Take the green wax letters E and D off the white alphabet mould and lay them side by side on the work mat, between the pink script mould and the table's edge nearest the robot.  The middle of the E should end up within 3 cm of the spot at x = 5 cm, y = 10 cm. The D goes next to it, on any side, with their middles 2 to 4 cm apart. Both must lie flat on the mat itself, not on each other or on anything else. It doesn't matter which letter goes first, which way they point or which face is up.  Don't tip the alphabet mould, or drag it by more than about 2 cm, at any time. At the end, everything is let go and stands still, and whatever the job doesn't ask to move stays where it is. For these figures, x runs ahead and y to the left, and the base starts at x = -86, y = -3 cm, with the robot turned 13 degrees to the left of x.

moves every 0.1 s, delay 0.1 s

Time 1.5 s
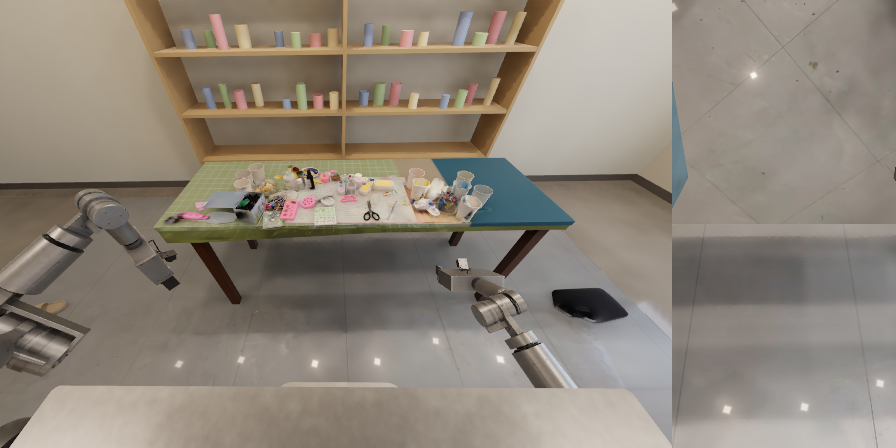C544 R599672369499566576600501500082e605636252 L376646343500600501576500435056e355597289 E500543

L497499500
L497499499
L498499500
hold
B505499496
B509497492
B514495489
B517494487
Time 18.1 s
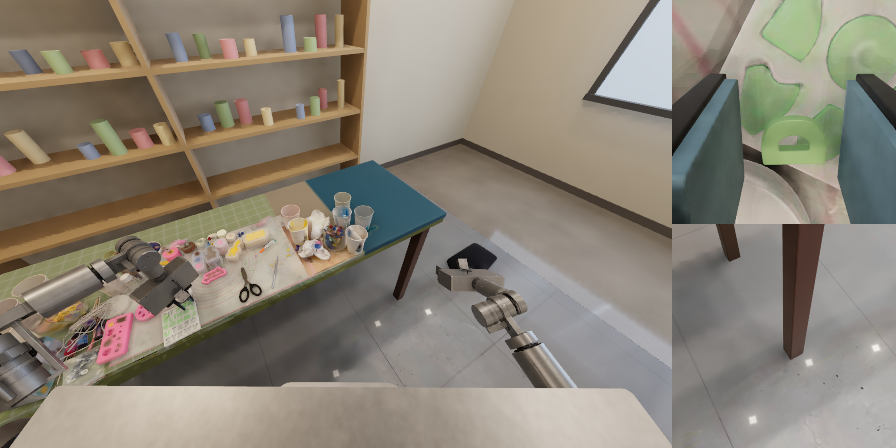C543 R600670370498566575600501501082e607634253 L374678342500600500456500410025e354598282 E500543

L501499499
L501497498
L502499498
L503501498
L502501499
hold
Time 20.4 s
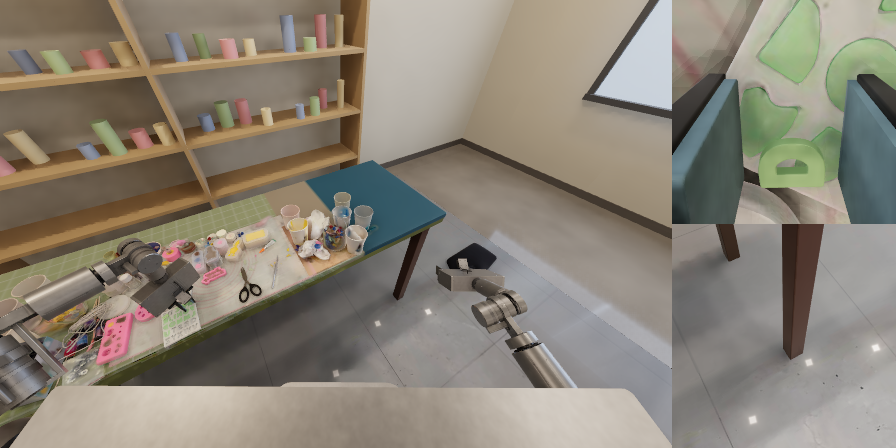C543 R600670370498566575600501501082e607634253 L375679341500600500456500410021e354599282 E500543

L501500500500500500493
L500500500500500500495
L500500500500500500495
L500500500500500500495
L500500500500500500505
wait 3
L500496500
L500492500
L503484501500498500500
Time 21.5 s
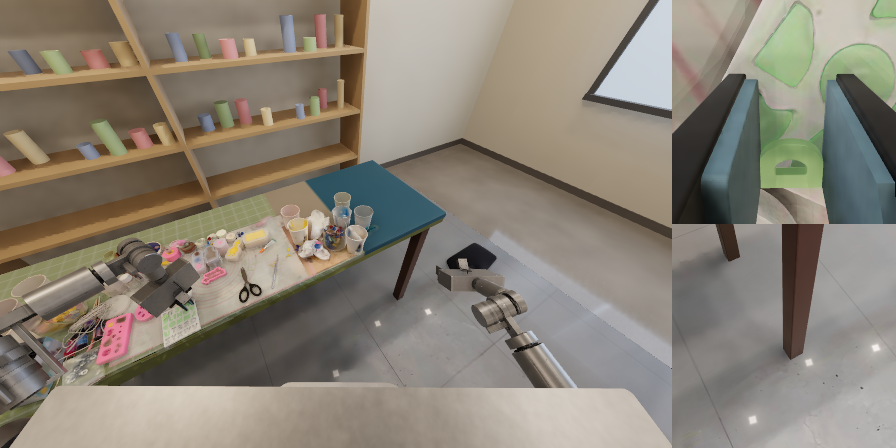C543 R600670370498566575600501501082e607634253 L376678340500600500456500410016e354599282 E500543

L505476503500496500500
L519478510500488500500
L532483516501480500500
L540496518501474499500
L540507518501470499500
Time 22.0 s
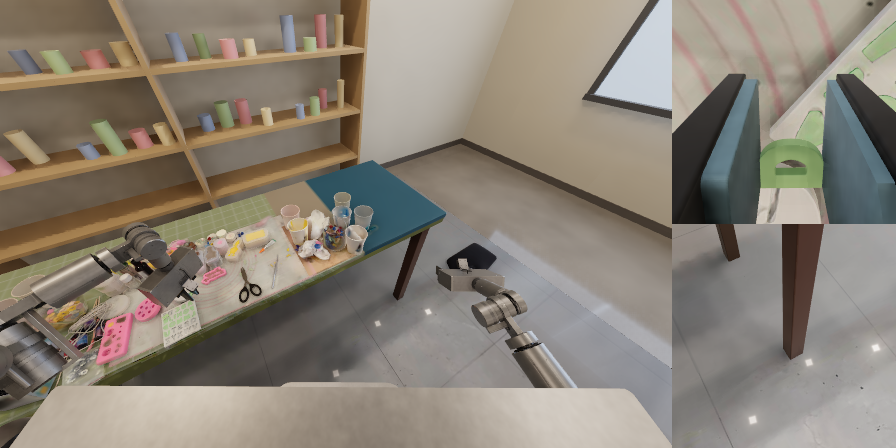C543 R600670370498566575600501501082e607634253 L383669344500600500474500404016e357598286 E500543

L533515514500471500500
L524520510500472500500
L514520505500478499500
L507520501500483499500
L502514500500491500500
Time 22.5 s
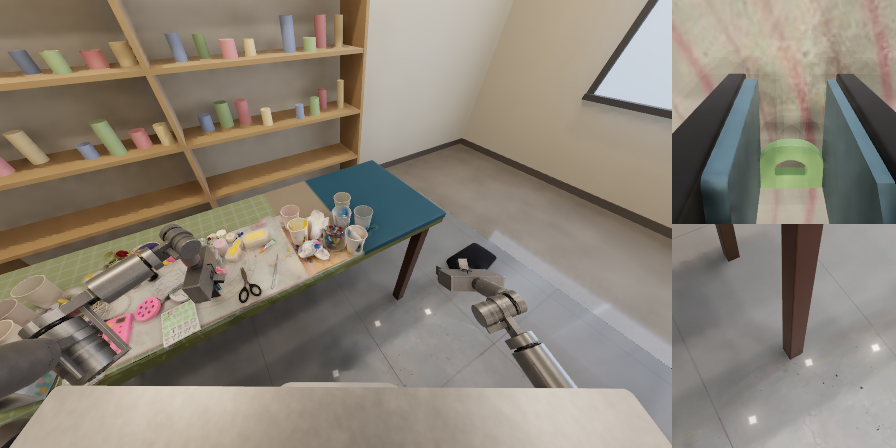C543 R600670370498566575600501501082e607634253 L397677350500600501528500404016e372605292 E500543

L501509499
L500504500
hold
hold
hold
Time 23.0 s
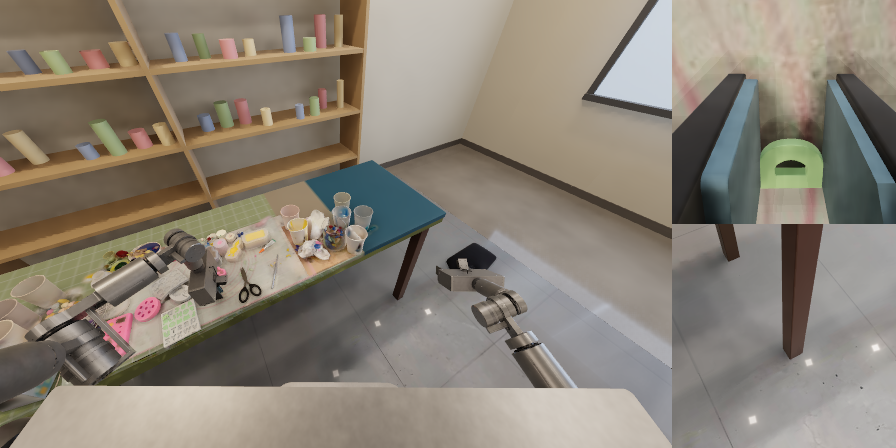C543 R600670370498566575600501501082e607634253 L397680350500600500533500406016e374607291 E500543

L500500500500500500514
L500500500500500500511
hold
hold
hold
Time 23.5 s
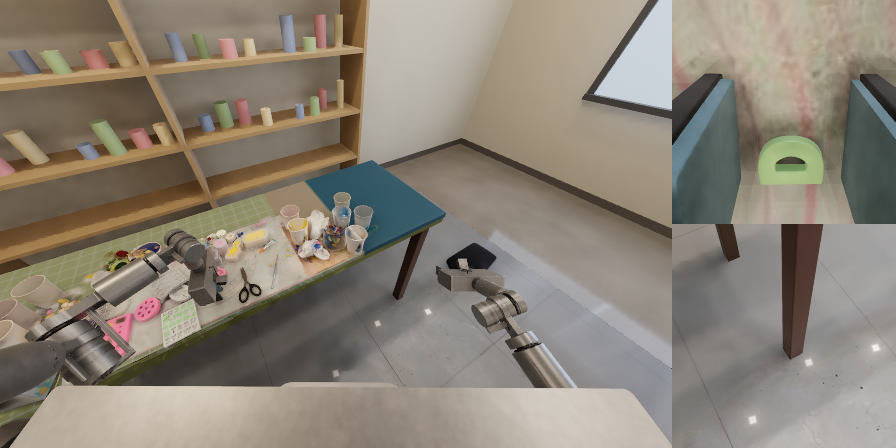C543 R600670370498566575600501501082e607634253 L397680350500600500533500405027e374607291 E500543

hold
L500493500
L500485500
L487477493500497500500
L474472486500493500500
L457479477500485500494
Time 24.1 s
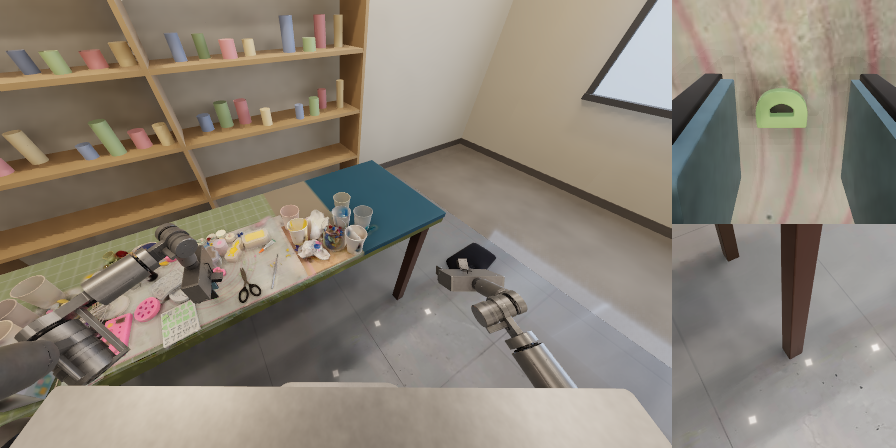C543 R600670370498566575600501501082e607634253 L394673348500600500535500406027e370606289 E500543

L446487470500478500494
L445497468500474500500
L449503471500473500500
L460510476499477500500
L470514482499480501500
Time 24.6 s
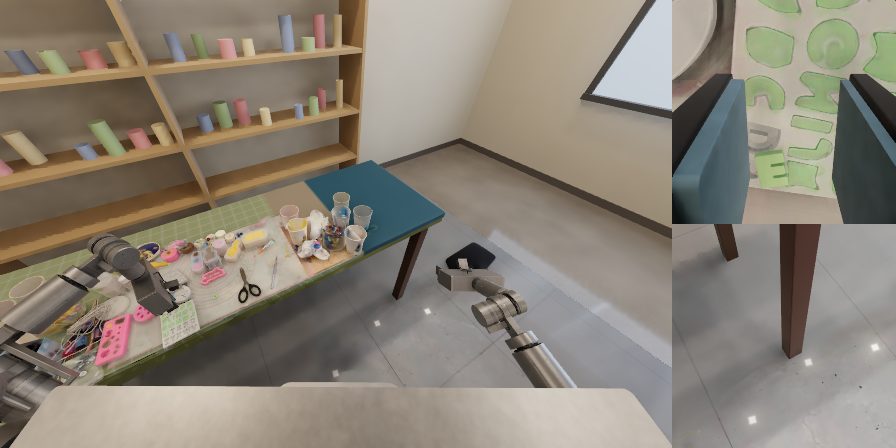C543 R600670370498566575600501501082e607634253 L368669334501600501571500430022e355606274 E500543

L484514489500488500500
L493512495500496500500
L498507498
L499502499
hold
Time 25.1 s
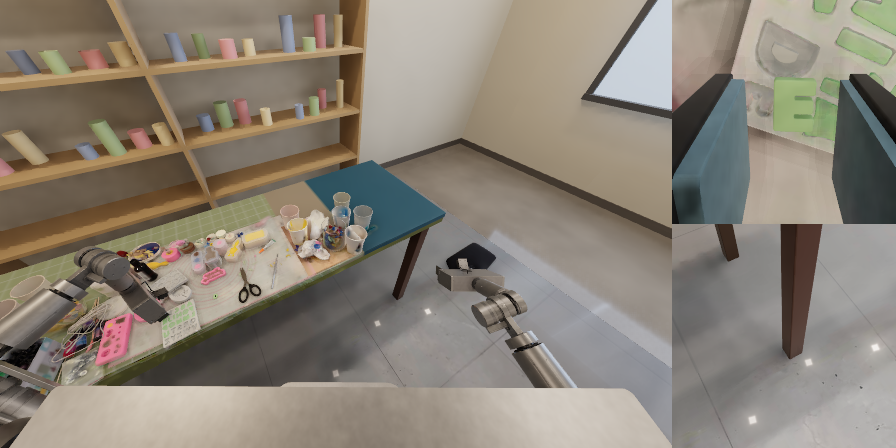C543 R600670370498566575600501501082e607634253 L362675330500600500581500441022e353608268 E500543

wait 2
L500504500
L500508500
L500509500
L501510500
L500507500
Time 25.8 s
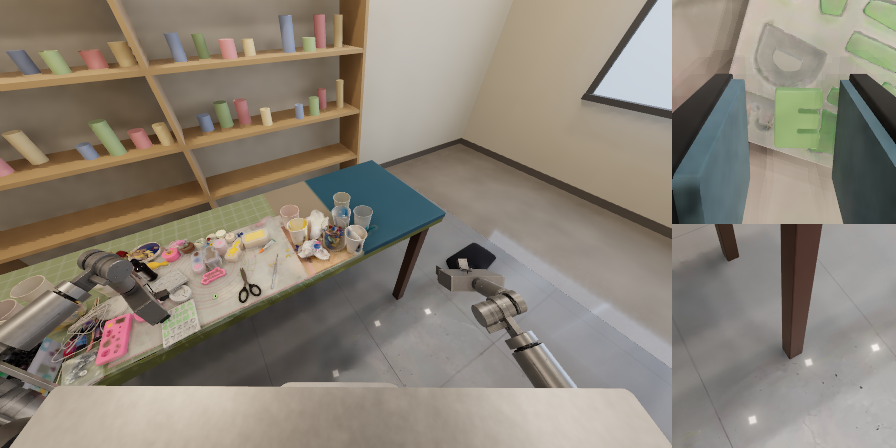C543 R600670370498566575600501501082e607634253 L362677330500600500581500441022e353609268 E500543

L500505499
L500502500500500500486
L500500500500500500486
L500500500500500500495
hold
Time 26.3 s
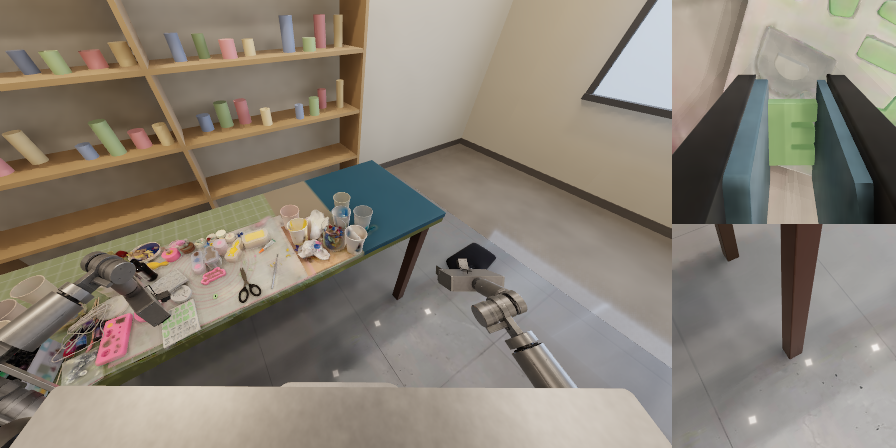C543 R600670370498566575600501501082e607634253 L362679330500600500581500441011e354609268 E500543

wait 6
L500494500
L500487500
L511479507
L521474513
L538481524
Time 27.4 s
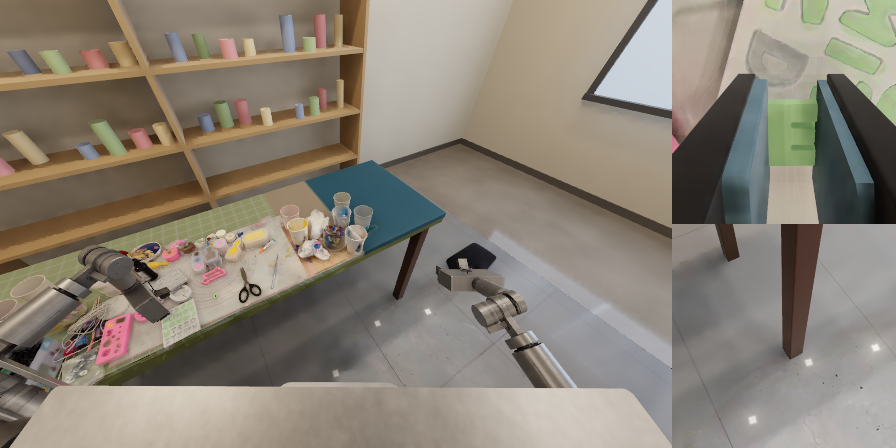C543 R600670370498566575600501501082e607634253 L365673331500600499581500441011e355608271 E500543

L549489531
L554497533
L555503533
L550509529
L544513526
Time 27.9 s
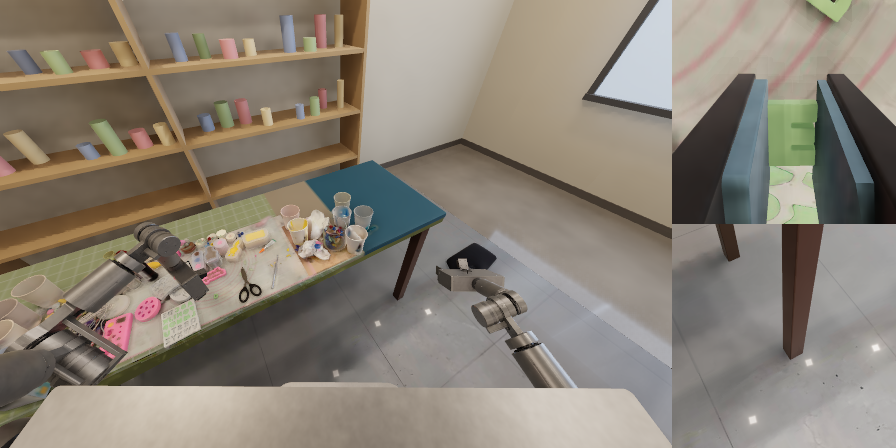C543 R600670370498566575600501501082e607634253 L388670345500600500581500441011e369609286 E500543

L530519517
L518522510
L508518504
L503512501
L500506500
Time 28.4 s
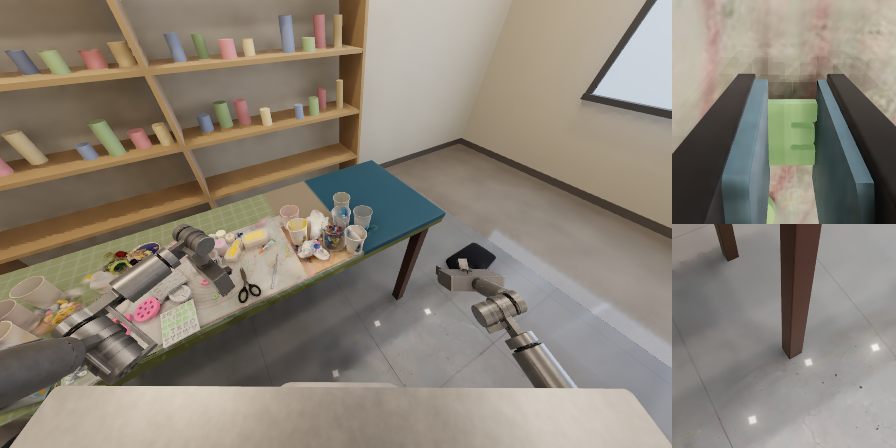C543 R600670370498566575600501501082e607634253 L402679353500600500581500441011e382609293 E500543

hold
hold
hold
L500500500500499500510
L500500500500499500510
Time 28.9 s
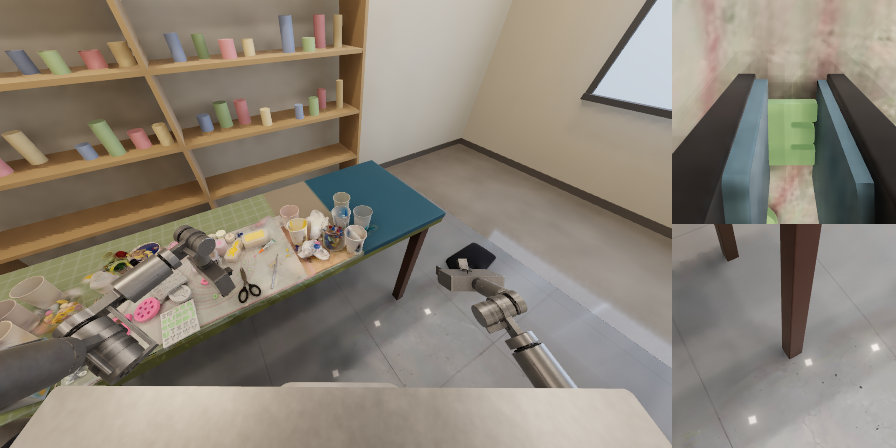C543 R600670370498566575600501501082e607634253 L402681354500600500581500441013e382609293 E500543

L500500500500500500505
hold
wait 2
L500495500
L500489500
L499477501
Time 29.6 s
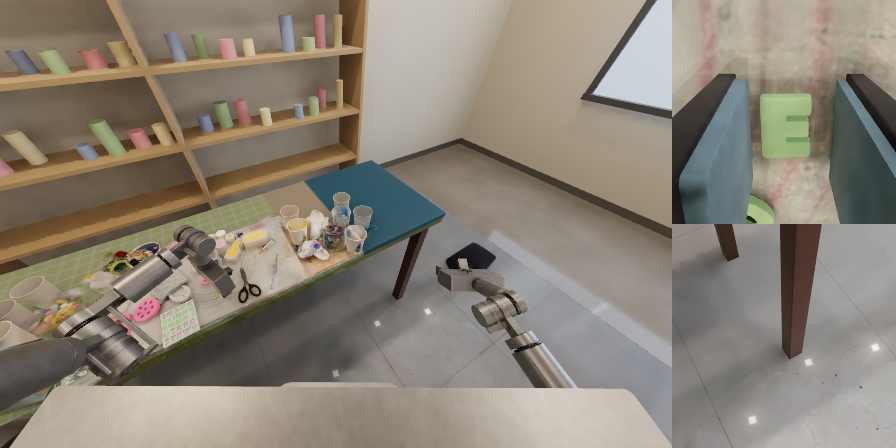C543 R600670370498566575600501501082e607634253 L402680353500600500581500441020e382609293 E500543

L499467501
L498462502501500500540
L497460502501500500540
L497466502501500500540
L497472502500500500528
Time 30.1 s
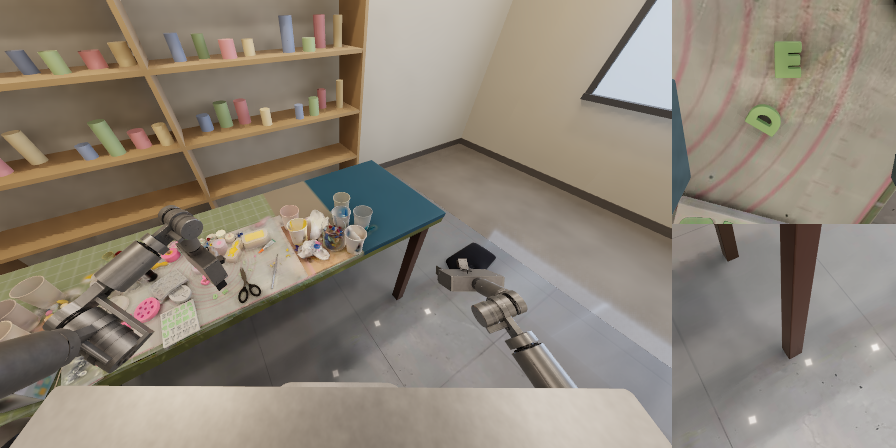C543 R600670370498566575600501501082e607634253 L401662353500600500581500441062e380605296 E500543

L498482501500500500512
L499488502
L499495501
L500498501
hold
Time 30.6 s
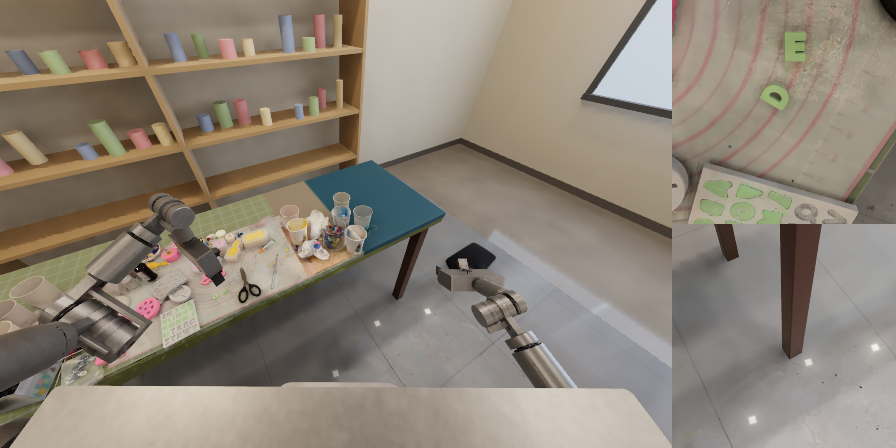C543 R600670370498566575600501501082e607634253 L400655354500600500581500441082e379602298 E500543

hold
hold
hold
hold
hold
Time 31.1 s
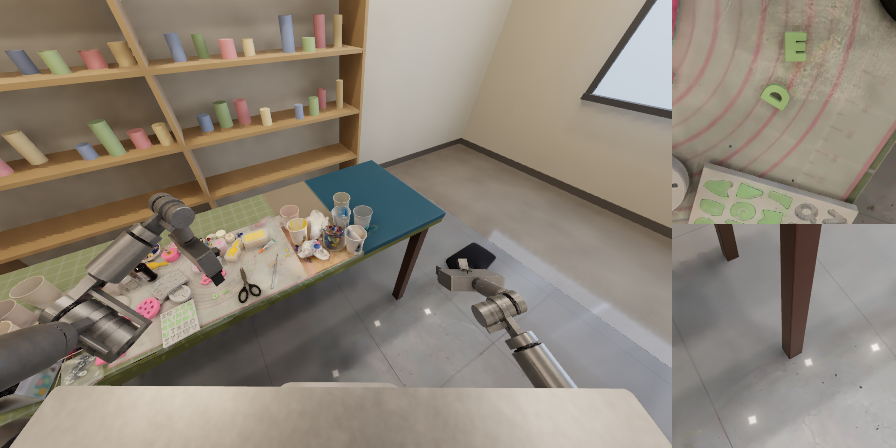C543 R600670370498566575600501501082e607634253 L400655354500600500581500441082e379602298 E500543

hold
hold
hold
hold
hold
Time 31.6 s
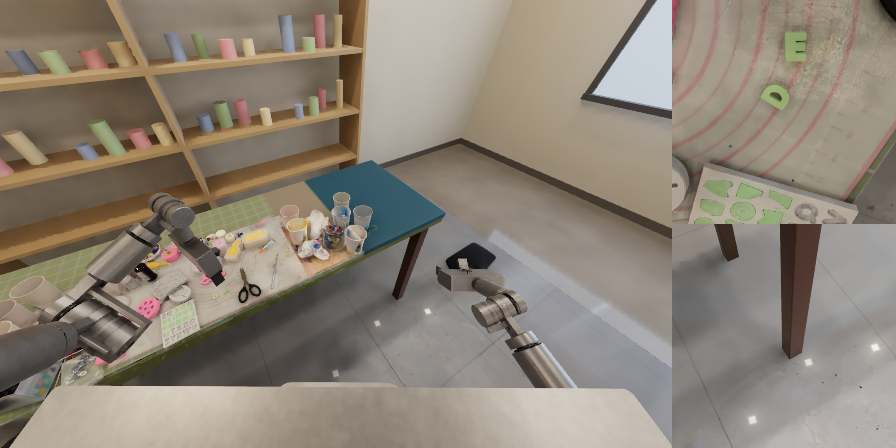C543 R600670370498566575600501501082e607634253 L400655354500600500581500441082e379602298 E500543

hold
hold
hold
hold
hold
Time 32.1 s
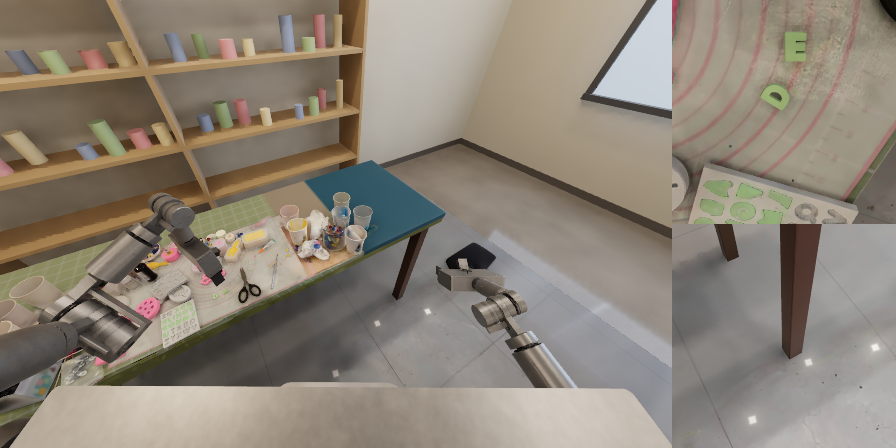C543 R600670370498566575600501501082e607634253 L400655354500600500581500441082e379602298 E500543

done
